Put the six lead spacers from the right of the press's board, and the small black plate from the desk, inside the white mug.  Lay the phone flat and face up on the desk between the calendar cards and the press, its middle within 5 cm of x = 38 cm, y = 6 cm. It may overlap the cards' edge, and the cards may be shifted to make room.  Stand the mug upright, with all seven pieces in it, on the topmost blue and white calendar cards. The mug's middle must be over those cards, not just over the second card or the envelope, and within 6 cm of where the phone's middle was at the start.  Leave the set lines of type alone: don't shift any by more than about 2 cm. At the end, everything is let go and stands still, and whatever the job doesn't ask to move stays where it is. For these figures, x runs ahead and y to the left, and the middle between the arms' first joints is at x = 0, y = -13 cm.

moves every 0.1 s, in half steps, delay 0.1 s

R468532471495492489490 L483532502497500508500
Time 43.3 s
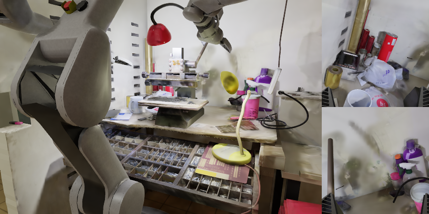C513 R567487506543533584580529447119e541461347 L447512545543537582589468468119e386461395

R438566444491482478489 L465564502493500517500
R429596421484482477484 L462574504491500522493e448516530
R435602414482482478489 L467564505493500521493e438516537
R427600425485482483485 L475562504492502520493
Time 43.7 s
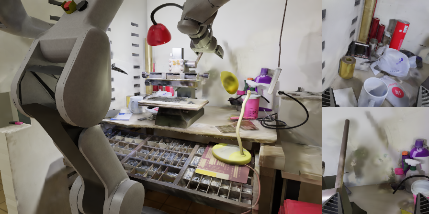C513 R556498496539531587589511456099e531450339 L440523546538546581593477470113e381464398

R420602433487482487489 L472564503490500521500
R411594455489482492485e513500504 L469566504490500521490e470528535
R407590470490484498490e515524508 L471568505489500519492e470528539
R407580484493484499486 L475570504488500517500
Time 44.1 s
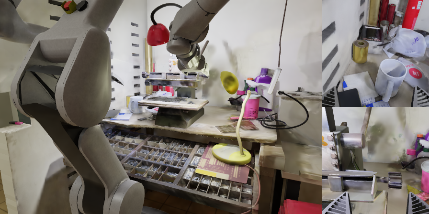C513 R538519483530537588595501467077e529443337 L433536547530556577595488471101e375468404

R410578489496484500490 L475570504487500515500
R411576500496486500489 L471572505487498513500
R409570510496486500494 L471574505487496513500
R409564523495486498494 L473574504487496513500
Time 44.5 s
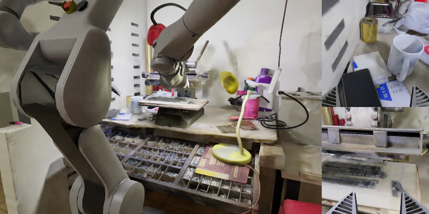C513 R517536480519542589598501478060e526452338 L428551547523566572596496473100e373475411

R407562533495488498500 L476572505486498512500
R406560540496490500492 L493536508490500507500
R404560541497490499494 L504502513
R410558543497490499500 L508490512
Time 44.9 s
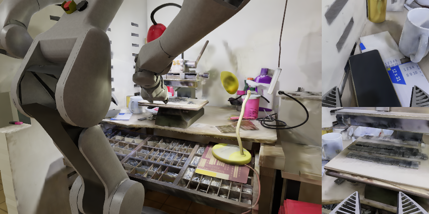C513 R495549485511546588599501488051e516465342 L424562548517573566597500474100e374482417

R413558545497490499500 L504494504
R429552555502496499500
R444548563505502497500
R454542570510506497500
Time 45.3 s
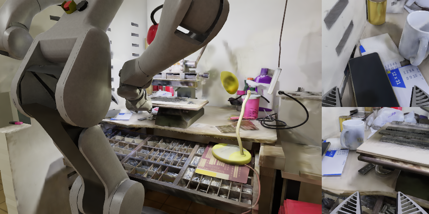C513 R478562493506547588600500493049e504478350 L425561549517573566597500474100e375483418

R461540573513510500500
R461540575513512500500
R459540574515512499500
R472524547511506499500
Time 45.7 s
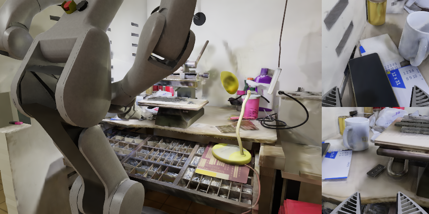C513 R469572505512541590599500487049e493488363 L425561549517573566597500474100e375483418

R486508521
R494500505
R495498503
R497496504
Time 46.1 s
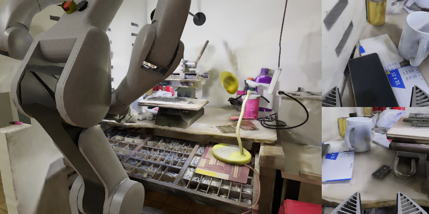C513 R466575509514538591599500485049e488492371 L425561549517573566597500474100e375483418

R496494502
R496494502
R496496502
R499496503
R498498501
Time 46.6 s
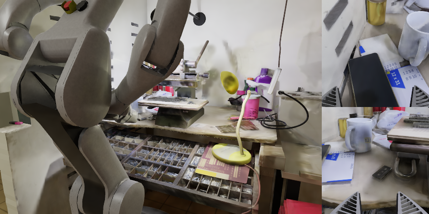C513 R466574509514538592599500485049e488492371 L425561549517573566597500474100e375483418

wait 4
R508498530503502501490
R514498560507502501490
R520502575510504502486
R526506574509506500491
R523506573509504500486
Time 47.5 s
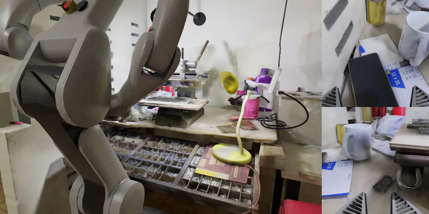C513 R467574520515533593599501484032e487496379 L425561549517573566597500474100e375483418

R524506575510504502491
R524506575510504502486
R524506575510506502491
R516508546505504502500
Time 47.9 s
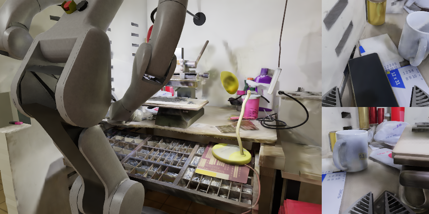C513 R470576534516527595598503482012e485500392 L425561549517573566597500474100e375483418

R509506518
R507516501
R507522501
R509518500
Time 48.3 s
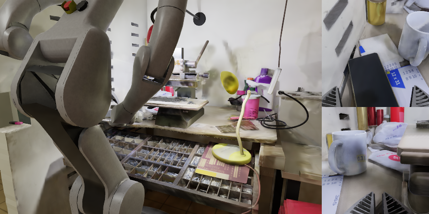C513 R471578538517525595598504482010e485502399 L425561549517573566597500474100e375483418

R507512501
R507510501
R507510501
R507506501
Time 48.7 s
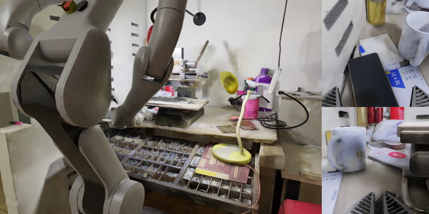C513 R471580538517525595598504481010e484502401 L425561549517573566597500474100e375483418

R507504501
R506504499
R506504499
R506504499
R506504499
R506504499
R504504500
R504504498
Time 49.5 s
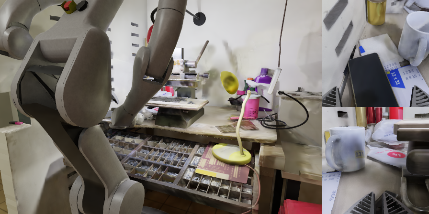C513 R472580538517525595598504481010e484502402 L425561549517573566597500474100e375483418

R502504499
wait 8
R491502496502494499500
R480500492502486499500
R478500487502482499500
R480500483502482499500
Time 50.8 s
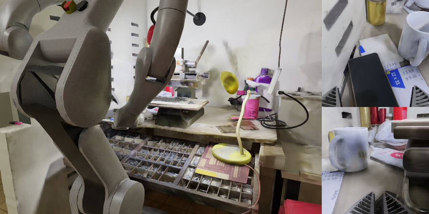C513 R471580538513524596599504486010e486503400 L425561549517573566597500474100e375483418

R481500480504482500500
R481500480504482500500
R480500483502480499500
R483500484502480499500
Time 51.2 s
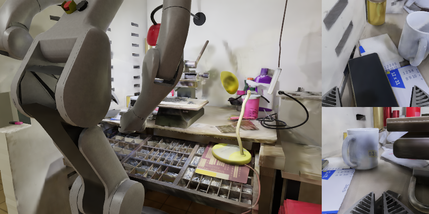C513 R468580535501522598600504498010e492504396 L425561549517573566597500474100e375483418

R482500482504482500500
R482500482504482500500
R483500484504482498500
R483500484504482498500
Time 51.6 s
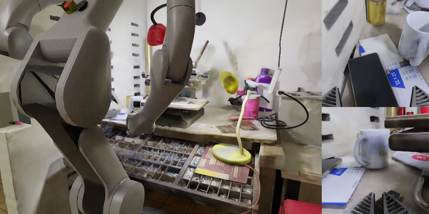C513 R466580532490520598599504510010e497505394 L425561549517573566597500474100e375483418

R483500484503480501500
R483500484503480501500
R495502489502488499500
R504502496
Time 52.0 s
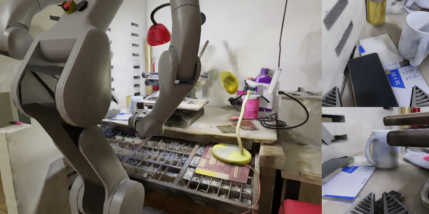C513 R465580530479518596598504521010e503506393 L425561549517573566597500474100e375483418

R504490494499500498500
R502476490499502498500
R508484462495514498520
R517498440491524496520
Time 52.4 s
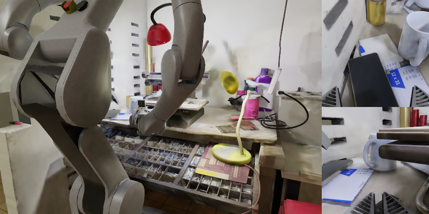C513 R467577529481519596598504518014e504504389 L425561549517573566597500474100e375483418

R504502427488528495526
R494498425488528495518
R473492455493516499509
R459488485
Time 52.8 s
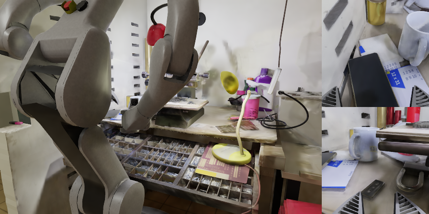C513 R470577517501526597600500499044e497499378 L425561549517573566597500474100e375483418

R468488498
R481492498
R487494497
R487494497
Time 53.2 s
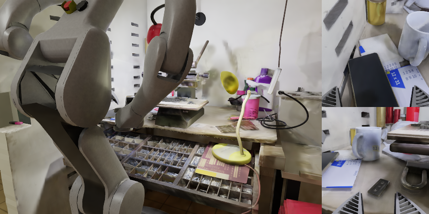C513 R467576516502527596600501498044e494498377 L425561549517573566597500474100e375483418

R487494497
R487496497
R490496498
R495498498
hold
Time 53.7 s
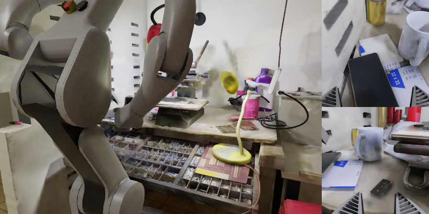C513 R466576516502527596600501498044e494498378 L425561549517573566597500474100e375484418

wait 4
R503496532507500501507 L496520524503492496500
R504494563513500503507 L495542547505484493500
R508494583515500504496 L498552555507480492500
R508498583513502504493 L502552553507478492500
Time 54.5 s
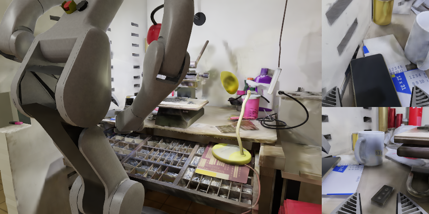C513 R466576522501522598600502499049e493500384 L424567554515571569598498481100e378487420

R508504552508502503496 L506532530504486496500
R504506522 L509512509
R504516507 L504520503e490500507
R504520509 L500538500e486502512
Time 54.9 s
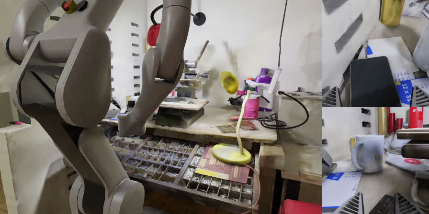C513 R466578530501517599600503499043e491503396 L426573558511569571599496488100e384491422

R506514508 L498530501
R506508508 L499516503
R505506506 L502508504
R505506506 L504506503
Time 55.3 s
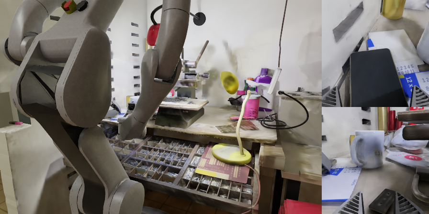C513 R466580531501517599600503499043e490504400 L425578558511569571599496489100e382492423

R504502504 L504502503
R506502504 L502500504
R506502504500500500492 L502500504502500499492
R505502502500500500492 L502500504502500499492
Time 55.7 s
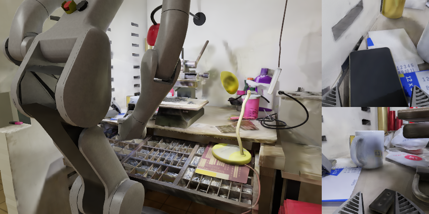C513 R466581531501517599600504499041e490504401 L425578558511569571599496489098e382492423

R505502502500500500484 L501500502500502500484
R503502501500500500484 L500500500500502500484
R501502502500500500486 L498500501500500500484
R503502501500500500486 L496500502500498500484
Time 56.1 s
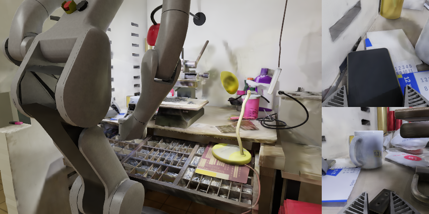C513 R466581531501516599600504499028e490504401 L426579559512569572599495488079e382492424

R502502499500500500492 L498500501500500500492
R500502500498500501492 L497500499500500500492
R500502500498500501492 L497500499500500500492
L498500501
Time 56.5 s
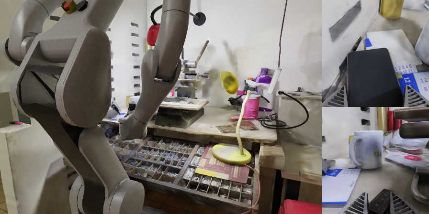C513 R466581532501517599600504499028e490504401 L426578559512569572599495488078e382492424

hold
hold
R496482488 L498480487
R495462480 L499462476501504502490
R496466446494500496490 L513466445501518502490
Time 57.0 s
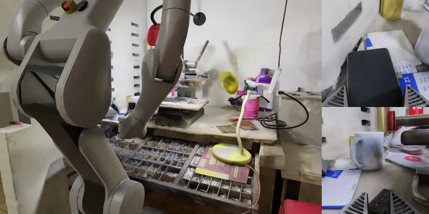C513 R466578530501517599600504498028e491503396 L425576557512569572599496488078e381490422

R496478415487500496490 L530480416500530504490
R499482400483498497490 L545490415500532504490
R503476398485498496490 L553494427500528504490
R514474402485498496490 L565498443502520504490
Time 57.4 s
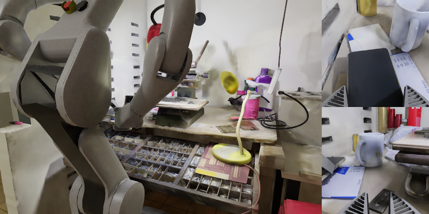C513 R466573515501525597600502499028e495497375 L431573543522569569595499470078e373480416

R524472405485498496490 L576500455502516504490
R535470409487496497490 L579500461502514504490
R541470412488494499490 L583500461502514504490
R545472415487494502490 L581502478502512504490
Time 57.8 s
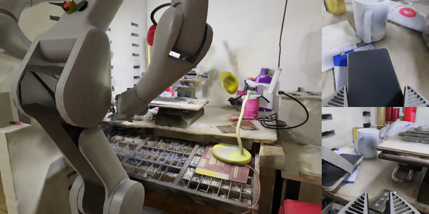C513 R472567497500534594600500500028e503485357 L446573533528569566591502459078e371480417

R543472416487494502490 L576508491502510504490
R541472417491496500490 L557510525503506501490
R540472420493496499490 L539512552
R540470424496496500490 L530516556501498502490
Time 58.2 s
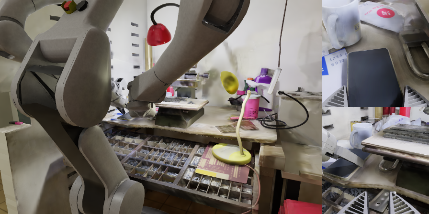C513 R482562481497541591600500503028e516472346 L459575534530569566589505454078e375486422

R538470428 L529522546
R534472429 L523516524
R534474429498498501490 L513510509
R536474429e563442496 L509506500
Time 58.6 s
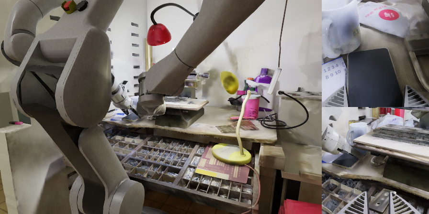C513 R491557467496542591600499504028e527460341 L462579541529569566589506455078e380493428

R535474427 L509502500
R519486457 L509500500
R502496486 L509498500
R501496502 L508498498501500497516
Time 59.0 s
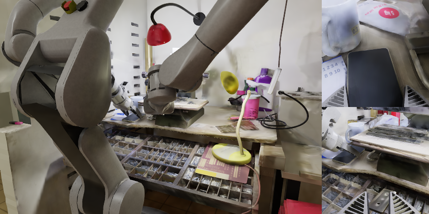C513 R496554456495543590600499505028e536451341 L462580541528569566589506455078e380493428

R502496504 L508498498501500497516
R502496504 L507500496499502498512
R502496504 L506502495
R501496502 L503502496
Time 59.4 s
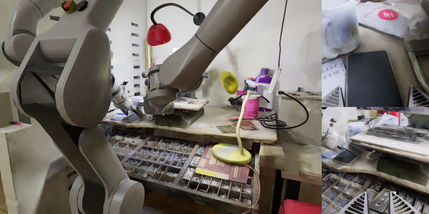C513 R496553455495543590600500505028e536451341 L463580541529569566589505455092e380493428

hold
hold
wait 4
L495466503502500499500
L491432504
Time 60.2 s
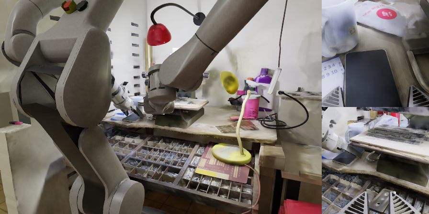C513 R496553456495543590600500505028e536451341 L463578541530569566589505455092e379492428

L476412523509500491513
L463404543514502484513
L462408554519502484516
L469418558521502485511
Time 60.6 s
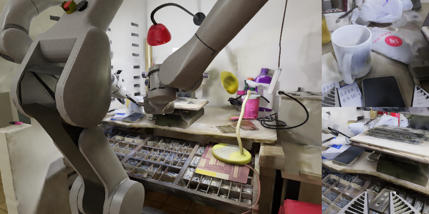C513 R496553456495543590600500505028e536451341 L458561548535561571589501454105e374488425

L478428563522500487512
L484436566521498489508
L490474534513498494505
L496508504
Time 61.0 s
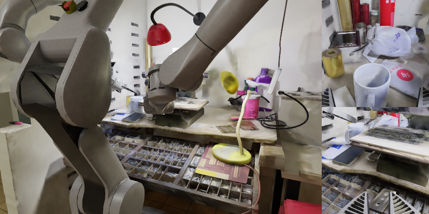C513 R496553456495543590600500505028e536451341 L453547560540547579589500455118e370485425

L497516495
L498508496
hold
hold
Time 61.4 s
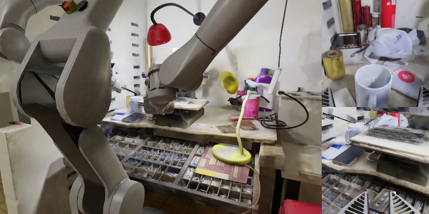C513 R496553456495543590600500505028e536451341 L453548560540546579589500455118e370486425

L511518526502502499500
L523534551504504498500
L524534562505504497500
L522530558505502497500
L519526551
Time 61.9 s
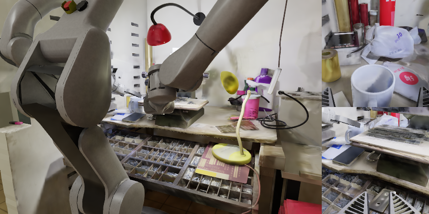C513 R496553456495543590600500505028e536451341 L457555568542544579588500453118e373491432

L520522544
L521520541
L522518540
L515508526
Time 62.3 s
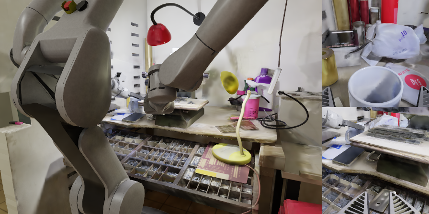C513 R496553456495543590600500505028e536451341 L460560576543544579588499453118e377496440

L505500511
L502498504501500502460
L501500502501500502460
L499500503500500500460
